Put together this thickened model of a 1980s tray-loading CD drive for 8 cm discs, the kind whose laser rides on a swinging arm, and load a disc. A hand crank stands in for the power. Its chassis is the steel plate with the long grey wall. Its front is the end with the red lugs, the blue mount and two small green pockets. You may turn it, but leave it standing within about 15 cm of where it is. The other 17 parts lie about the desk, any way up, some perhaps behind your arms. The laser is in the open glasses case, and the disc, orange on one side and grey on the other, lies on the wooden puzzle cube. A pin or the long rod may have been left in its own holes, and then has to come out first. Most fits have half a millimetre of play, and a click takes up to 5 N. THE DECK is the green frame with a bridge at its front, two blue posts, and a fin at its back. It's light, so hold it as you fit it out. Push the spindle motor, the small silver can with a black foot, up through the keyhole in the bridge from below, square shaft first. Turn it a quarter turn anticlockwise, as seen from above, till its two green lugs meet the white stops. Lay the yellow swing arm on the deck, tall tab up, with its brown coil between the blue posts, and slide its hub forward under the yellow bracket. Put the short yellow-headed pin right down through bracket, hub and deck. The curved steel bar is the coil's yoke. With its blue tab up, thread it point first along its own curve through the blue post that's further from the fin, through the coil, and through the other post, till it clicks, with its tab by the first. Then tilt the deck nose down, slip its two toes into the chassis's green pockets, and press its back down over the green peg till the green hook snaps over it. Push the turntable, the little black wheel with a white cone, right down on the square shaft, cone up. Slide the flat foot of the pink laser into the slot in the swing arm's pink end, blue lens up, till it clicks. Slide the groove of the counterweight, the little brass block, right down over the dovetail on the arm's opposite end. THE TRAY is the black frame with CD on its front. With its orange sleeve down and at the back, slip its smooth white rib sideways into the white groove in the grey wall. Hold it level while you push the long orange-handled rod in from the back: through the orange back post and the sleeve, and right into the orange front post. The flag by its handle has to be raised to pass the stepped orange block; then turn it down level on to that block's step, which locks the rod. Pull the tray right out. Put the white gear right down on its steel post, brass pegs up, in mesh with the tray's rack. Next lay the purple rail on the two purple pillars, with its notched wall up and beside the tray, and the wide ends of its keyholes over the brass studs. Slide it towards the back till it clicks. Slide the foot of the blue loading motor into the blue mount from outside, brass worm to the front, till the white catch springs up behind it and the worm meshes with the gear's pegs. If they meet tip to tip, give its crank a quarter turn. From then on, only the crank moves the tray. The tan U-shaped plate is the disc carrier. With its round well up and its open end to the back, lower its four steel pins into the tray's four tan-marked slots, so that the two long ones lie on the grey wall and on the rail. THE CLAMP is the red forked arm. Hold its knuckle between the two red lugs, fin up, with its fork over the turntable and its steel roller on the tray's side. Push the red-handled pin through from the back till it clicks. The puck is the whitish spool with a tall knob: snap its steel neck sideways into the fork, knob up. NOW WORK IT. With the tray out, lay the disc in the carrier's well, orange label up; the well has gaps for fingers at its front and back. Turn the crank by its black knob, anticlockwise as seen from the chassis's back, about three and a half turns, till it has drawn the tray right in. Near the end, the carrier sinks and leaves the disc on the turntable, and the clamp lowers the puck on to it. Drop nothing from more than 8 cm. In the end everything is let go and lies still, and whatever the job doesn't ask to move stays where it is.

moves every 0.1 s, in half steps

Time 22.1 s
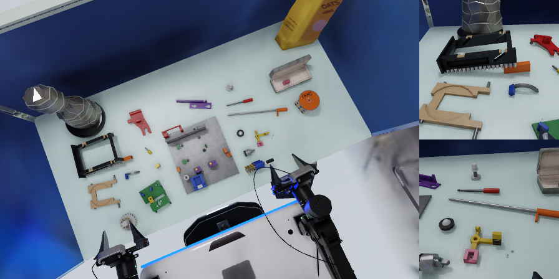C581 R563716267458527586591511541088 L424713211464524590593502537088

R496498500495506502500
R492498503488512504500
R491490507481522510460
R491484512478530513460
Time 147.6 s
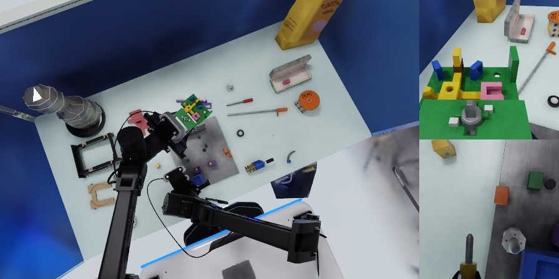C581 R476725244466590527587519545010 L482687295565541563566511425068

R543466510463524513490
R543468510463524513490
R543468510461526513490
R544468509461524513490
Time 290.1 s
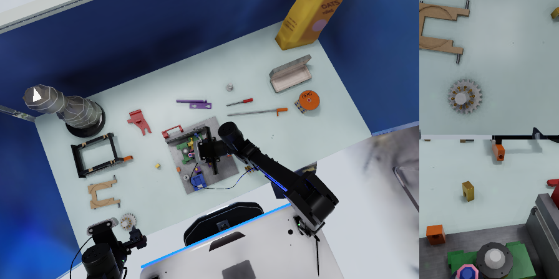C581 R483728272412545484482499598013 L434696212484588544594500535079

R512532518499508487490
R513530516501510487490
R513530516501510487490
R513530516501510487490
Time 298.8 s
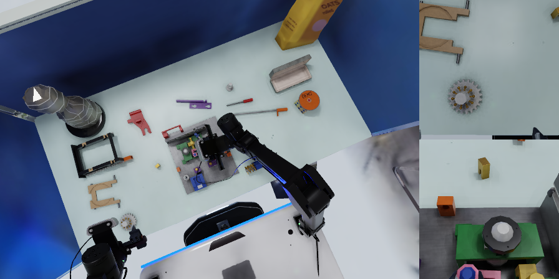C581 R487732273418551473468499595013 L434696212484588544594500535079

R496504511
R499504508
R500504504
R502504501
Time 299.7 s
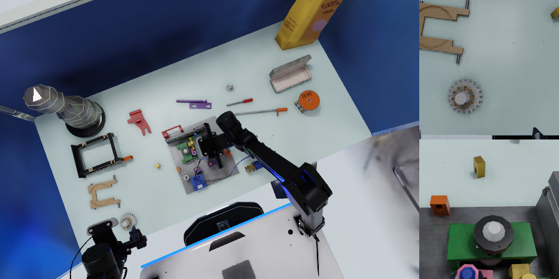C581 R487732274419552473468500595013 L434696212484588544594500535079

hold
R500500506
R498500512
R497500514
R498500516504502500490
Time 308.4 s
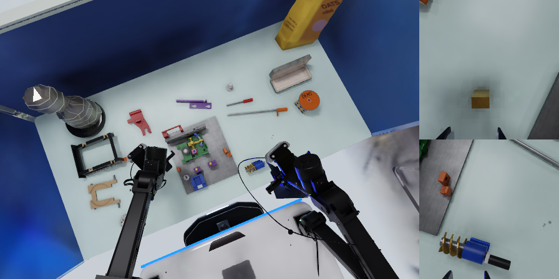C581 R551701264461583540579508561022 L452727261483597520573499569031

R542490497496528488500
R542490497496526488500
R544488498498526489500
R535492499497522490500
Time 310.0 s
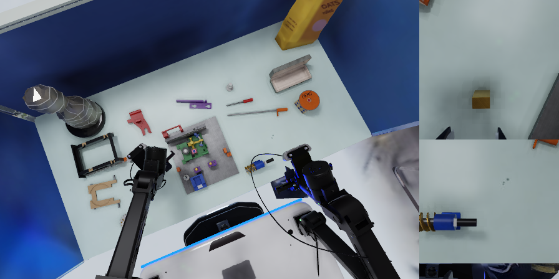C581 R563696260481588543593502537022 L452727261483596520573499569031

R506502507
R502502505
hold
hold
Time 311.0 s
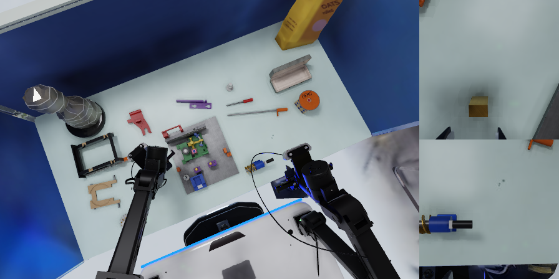C581 R564697261483588544593500536022 L452730262482596520572499569031

L495538507
L495530507
L493526506
L494526504
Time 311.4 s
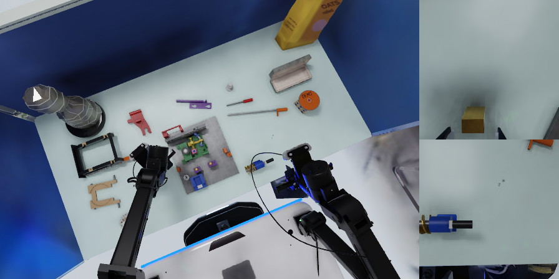C581 R564697261483588544593500536022 L451734263482596520572499570031

L495524502
L495524502
L495524502
L495524502
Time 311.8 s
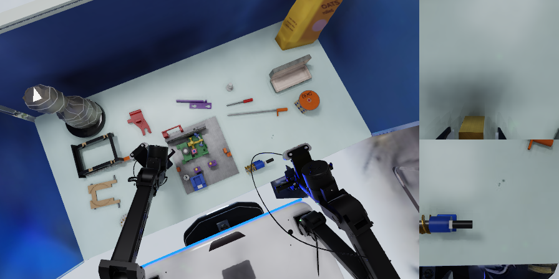C581 R564697261483588544593500536022 L451737263482596520571499570031

L497520501
L498514499
L498510499498500499470
L498510499498500499470
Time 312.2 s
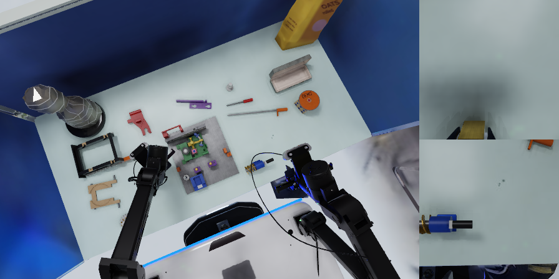C581 R564697261483588544593500536022 L451738263482596520571499570017

L498510499498500499483
L498510499498500499485
L500508500498500499485
L500508500498500499485
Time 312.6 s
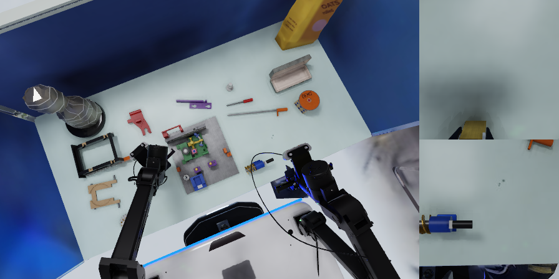C581 R564697261483588544593500536022 L450738264481596521571499570016

L501508498
L500508496
L499508497
L501508498
L501508496
L501506498
L501508498
L500508496
L500492496
L501478498
L500458494498498499490
L504442495500494500490
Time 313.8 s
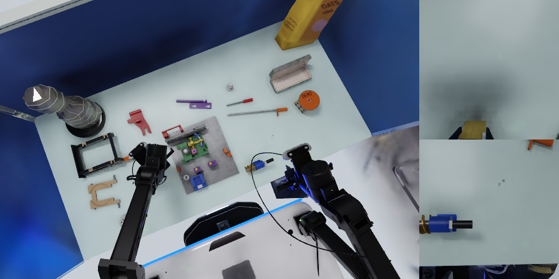C581 R564697261483588544593500536022 L450735263481596519571500571016

L507446481502484501490
L512456470503476499490
L515476456500466500490
L514488448500458500490
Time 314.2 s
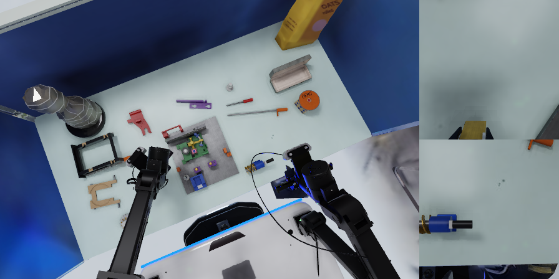C581 R564697261483588544593500536022 L452730258479597515559500581016

L515494444500454500490
L517492445502454501490
L517492445502454501490
L515492444501454503490
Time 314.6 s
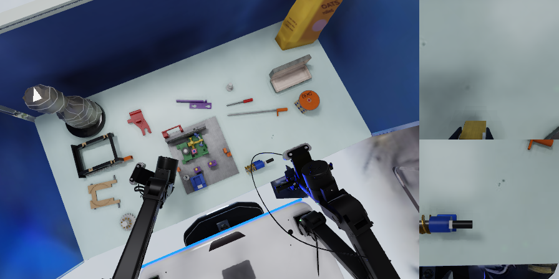C581 R564697261483588544593500536022 L455730249477597510539500592016

L515492446501454503490
L515494444501454503490
L515494444502454501490
L515496446500454500490
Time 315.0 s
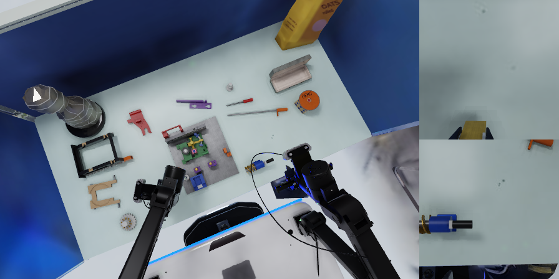C581 R564697261483588544593500536022 L459730238474597502509500600016

L509494465500470500490
L509504471500476500490
L508512473500478500490
L509510478501484498490
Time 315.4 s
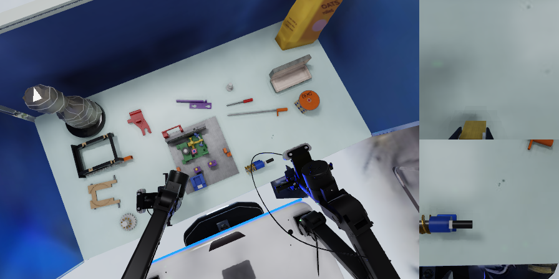C581 R564697261483588544593500536022 L460732233473596498495501600016

L507510488503490499490
L505512493503494499490
L504512495
L504512495
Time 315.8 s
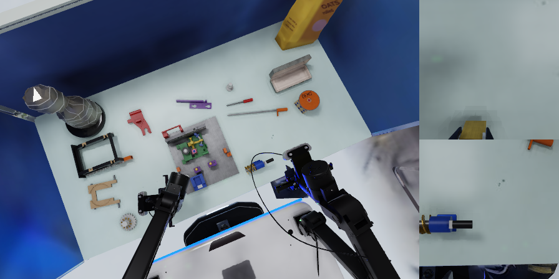C581 R564697261483588544593500536022 L461735232474597498491499600016

L504510495
L502510494
L501510496
L501512496
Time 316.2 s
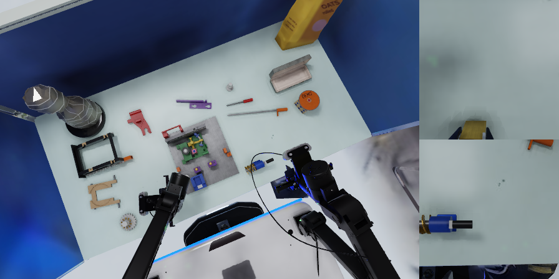C581 R564697261483588544593500536022 L461738231474597498491499600016

L501506496
L501502496
L502500494
L502500494
L502500494
L502500494
L502500494
L501500496
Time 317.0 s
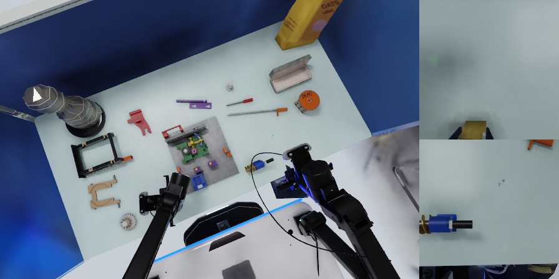C581 R564697261483588544593500536022 L461738232474596498491499600016

L501500496
L501500496
L501500496
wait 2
L501500498498498499514
L503500499498498499510
L500500500500500500508
L496498505
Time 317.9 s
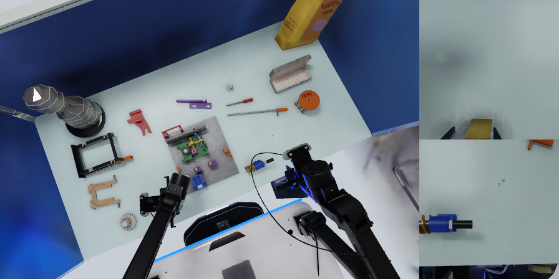C581 R564697261483588544593500536022 L461739230475597496490501599026

L497498507
L495496507
L498488506
L502480505
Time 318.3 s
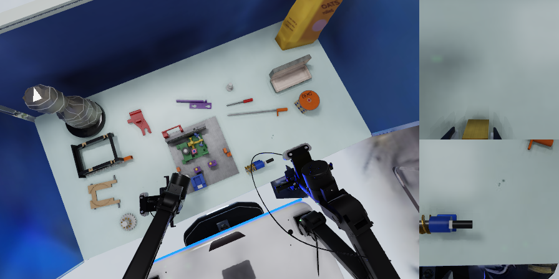C581 R564697261483588544593500536022 L461738231475597497490500599026

L507460503
L511448500
L511442498
L512444496
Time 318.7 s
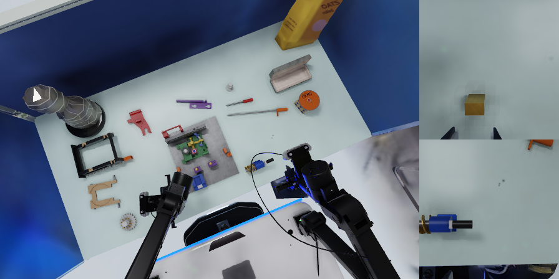C581 R564697261483588544593500536022 L464729232475597499491499600026

L506466496
L501486496
L497498497
hold
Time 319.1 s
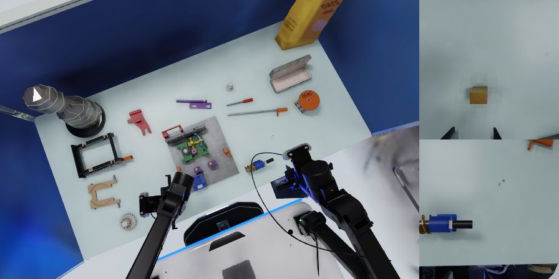C581 R564697261483588544593500536022 L464726232474597498491500600026

hold
L498500499501508503505
L498500499502518501505
L496500500504532501500
L497500503506540500500
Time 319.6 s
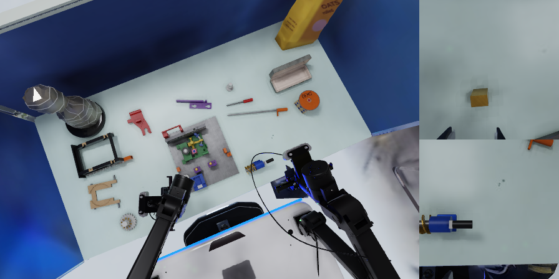C581 R564697261483588544593500536022 L464726231474597502502499600030

L496500505507544503500
L496500505507546503500
L496500505507548503500
L497502507506548500500
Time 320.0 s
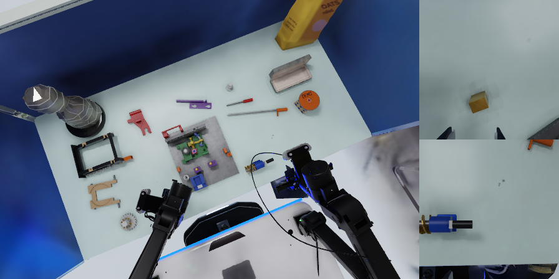C581 R564697261483588544593500536022 L463726231475596511525496597030

L497502507506548500500
L497500507508546501500
L498500506508546501500
L499500508506546500500
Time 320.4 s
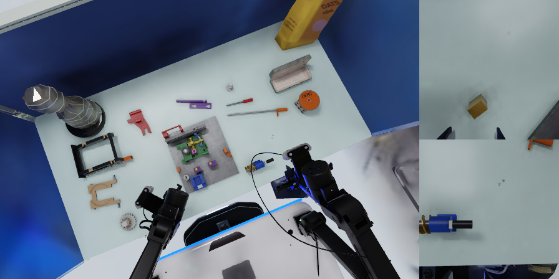C581 R564697261483588544593500536022 L462726231479595522554492584030

L500502506506548500500
L502502507507548498500
L502500507507548498500
L501500509507548498500
